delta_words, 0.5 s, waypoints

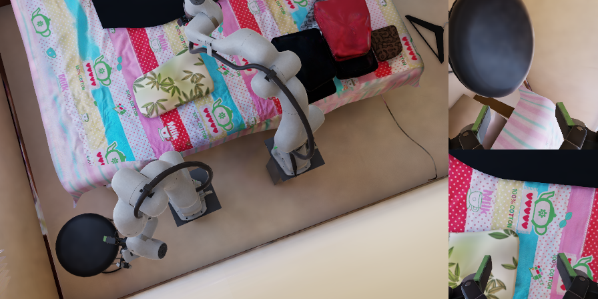R -131 1904 1101, -13 96 26, 84 -4 55, 91. L -511 2149 64, -80 59 15, -58 -81 10, 91. Camera 2200, 1 97 23, 100 -1 0

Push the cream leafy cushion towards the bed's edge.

R left 150 down 163 near 22 tipnear 3 ccw 2 L right 0 tipaway 0
